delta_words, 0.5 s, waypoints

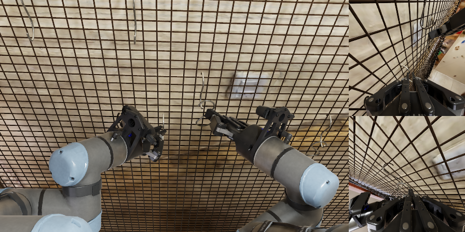R 113 939 467, -61 39 69, 71 65 27, 4. L -6 1019 458, 57 64 52, 66 3 -75, 12. Camera 2234, 3 90 44, 100 -3 0

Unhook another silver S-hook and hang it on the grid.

R right 35 up 5 away 2 cw 4 tipright 5 close 4 L left 71 up 44 near 34 tipaway 1 ccw 3 tipright 3 open 1
